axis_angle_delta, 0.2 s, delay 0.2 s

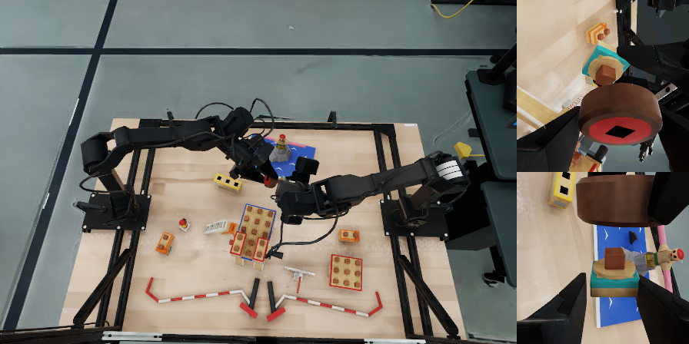R 46 -60 196, 59 43 -68, 81 -24 54, 31. L 50 -6 224, -45 -75 -48, -11 -49 86, 52. Camera -307 13 1034, 42 1 -91, 2 -100 0

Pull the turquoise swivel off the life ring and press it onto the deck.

right position: 0.1 -0.5 0.0; rotation: 0.66 -0.74 0.14 0.1; gripper: 0.0
left position: 0.1 0.1 -0.2; rotation: 0.44 -0.88 0.18 0.3; gripper: 1.1
